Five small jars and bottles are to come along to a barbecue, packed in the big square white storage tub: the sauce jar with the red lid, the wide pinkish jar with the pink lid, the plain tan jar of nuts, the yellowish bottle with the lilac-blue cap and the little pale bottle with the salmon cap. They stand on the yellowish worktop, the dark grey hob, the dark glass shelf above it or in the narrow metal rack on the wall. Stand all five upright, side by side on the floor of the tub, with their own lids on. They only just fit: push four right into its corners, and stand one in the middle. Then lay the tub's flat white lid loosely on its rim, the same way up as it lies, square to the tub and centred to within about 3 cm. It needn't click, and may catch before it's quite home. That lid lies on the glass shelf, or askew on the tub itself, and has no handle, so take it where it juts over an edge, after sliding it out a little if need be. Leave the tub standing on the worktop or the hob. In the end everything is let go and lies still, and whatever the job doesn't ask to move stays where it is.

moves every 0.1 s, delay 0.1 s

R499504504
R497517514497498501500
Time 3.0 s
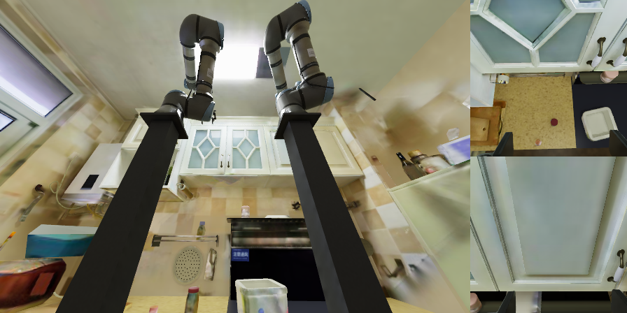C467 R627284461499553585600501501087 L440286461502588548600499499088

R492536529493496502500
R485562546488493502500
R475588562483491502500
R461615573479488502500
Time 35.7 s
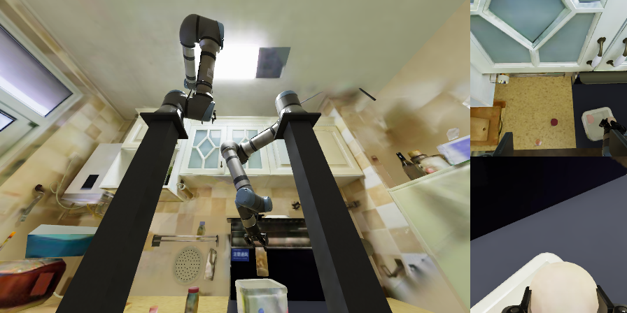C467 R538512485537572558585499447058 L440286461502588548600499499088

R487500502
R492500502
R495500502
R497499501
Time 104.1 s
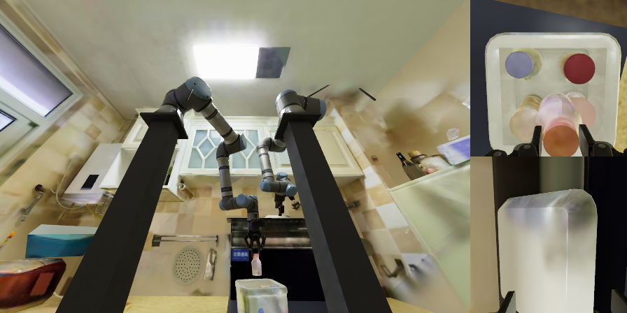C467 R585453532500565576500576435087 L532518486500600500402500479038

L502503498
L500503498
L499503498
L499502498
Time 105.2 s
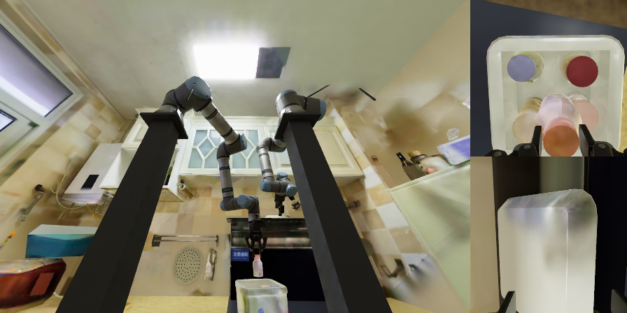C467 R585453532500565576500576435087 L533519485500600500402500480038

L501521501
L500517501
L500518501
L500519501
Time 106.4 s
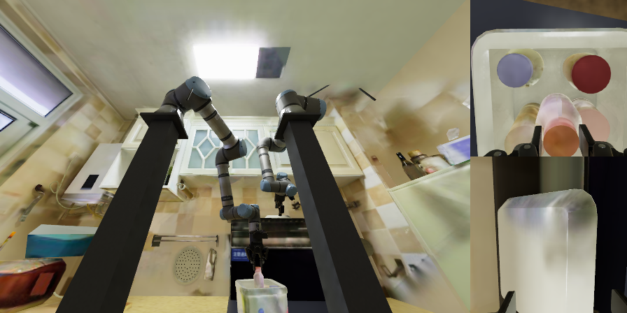C467 R585453532500565576500576435087 L533533485500600500402500480038

L500519500
L500519500
L500521501
L501523501
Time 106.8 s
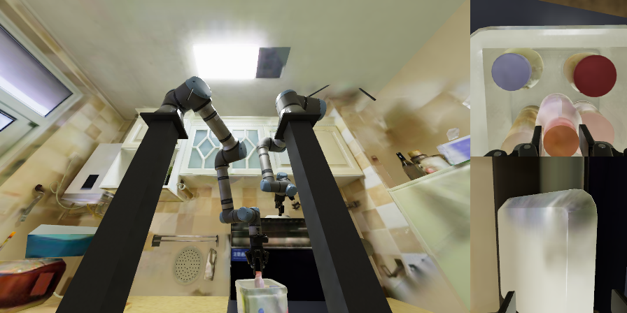C467 R585453532500565576500576435087 L533538485500600500402500480038

L501518501
L500519501
L500519500
L500521500
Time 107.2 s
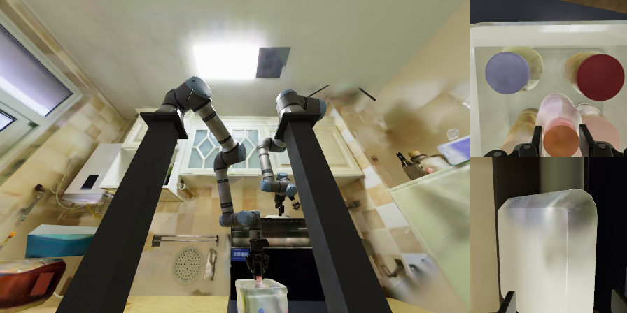C467 R585453532500565576500576435087 L533543486500600500402500480038

L500523500
L500518500
L500519501
L500519501
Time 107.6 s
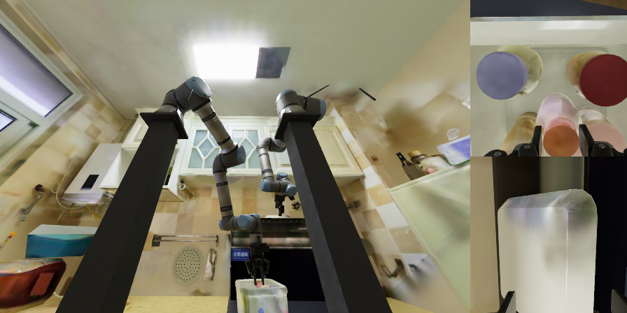C467 R585453532500565576500576435087 L533548486500600500402500480038

L500521501
L500523500
L500523500
L500524500
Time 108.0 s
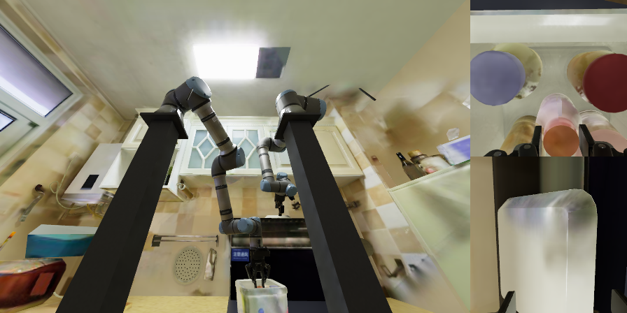C467 R585453532500565576500576435087 L533553486500600500402500480038

L500521500
L500518500
L500516500
L500514500
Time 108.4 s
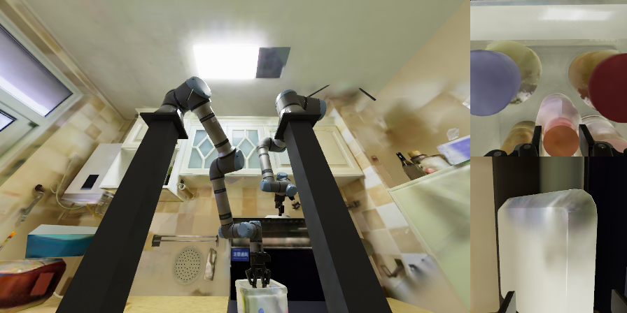C467 R585453532500565576500576435087 L533558486500600500402500480038

L500510500
L500507500
L500504501500500500514
L500502501500500500507
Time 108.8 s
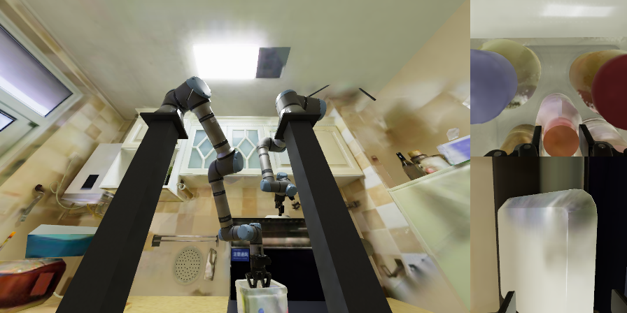C467 R585453532500565576500576435087 L533561486500600500402500480038

L501501501500500500507
L500500500500500500507
L500500500500500500505
hold
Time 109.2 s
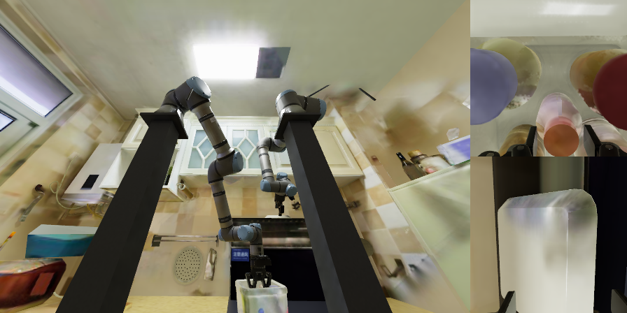C467 R585453532500565576500576435087 L533561486500600500402500480046

hold
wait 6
L501487501
L501475501
L501463501
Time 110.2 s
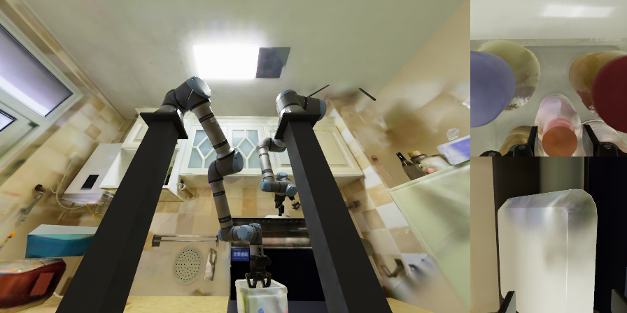C467 R585453532500565576500576435087 L533561485500600500402500480045

L501455502
L501452501
L501450501
L501449501
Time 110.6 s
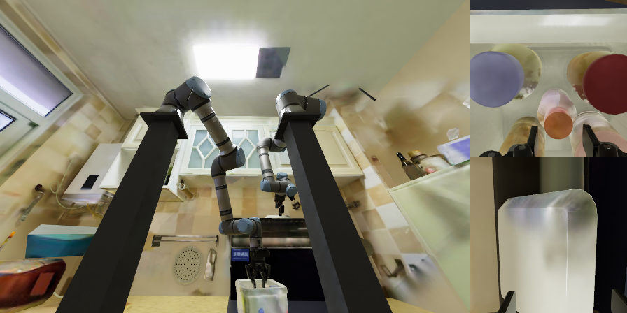C467 R585453532500565576500576435087 L533551486500600500402500480045

L500449501
L500438501500500500540
L500428500500500500540
L500440500500500500540
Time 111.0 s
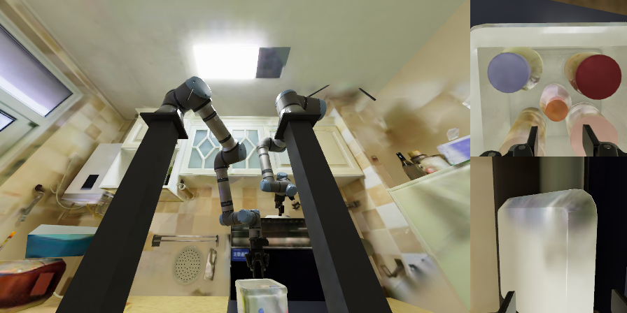C467 R585453532500565576500576435087 L533539486500600500402500480045

L500456500500500500540
L500474500500500500530
L501487501500500500514
L501493501
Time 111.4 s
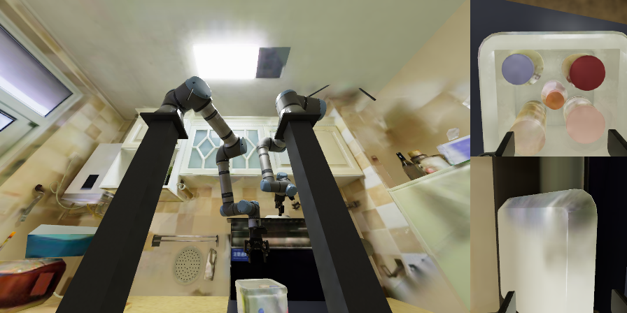C467 R585453532500565576500576435087 L533527485500600500402500480085

L501496501
L501498501
hold
hold
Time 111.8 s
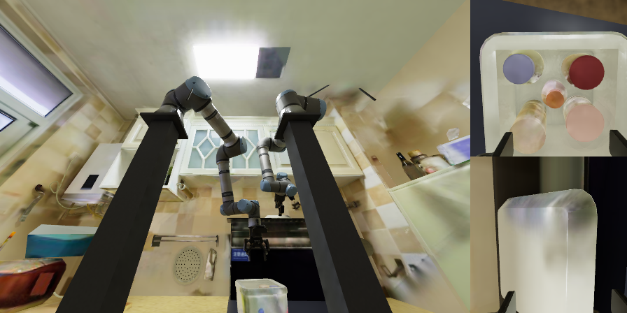C467 R585453532500565576500576435087 L533526486500600500402500480088

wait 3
L483502497497498502500
L440507484489492507500
L387511463478485512500
L395510464479486511500
L370506443472481513500
L403502453479485509500
